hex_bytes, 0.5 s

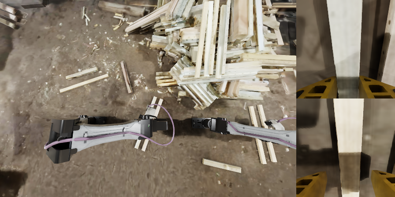R 737 582 -145, -1 100 0, 100 1 3, 52. L -16 583 -62, -1 100 -1, 93 1 -36, 23. Camera 606, -1 99 16, 100 1 0

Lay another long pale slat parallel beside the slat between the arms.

7FF80082F8008008007347F27FF8067F180480BE8A
